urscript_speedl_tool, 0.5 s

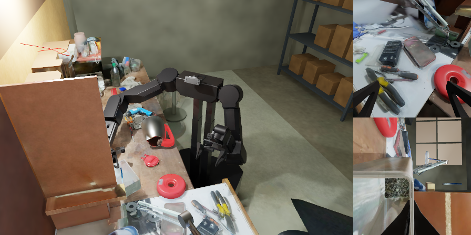R -307 973 970, 67 5 -74, 2 -100 -5, 3. L 142 867 906, -48 46 -75, -82 7 56, 99. Base. Camera 1077, 0 56 83, 100 0 0

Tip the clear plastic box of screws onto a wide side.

speedl(in_tool([-0.002, -0.041, 0.002, -0.02, 0.02, -0.03]), a=5) # right
rq_move(255) # right
speedl(in_tool([0.000, 0.000, 0.000, 0.00, 0.00, 0.00]), a=5) # left
rq_move(3) # left
set_base([0.000, 0.000, 0.000])
